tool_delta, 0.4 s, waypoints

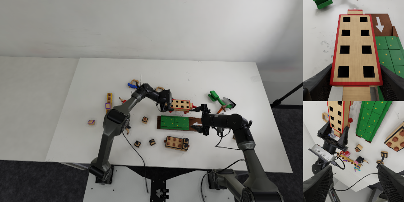R 200 761 320, -58 72 39, 9 53 -85, 72. L 120 916 476, 75 65 -8, -10 -2 -100, 63. Camera 996, -1 88 48, 100 1 0

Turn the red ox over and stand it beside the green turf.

R500500500500500500499 L497497505502501499458
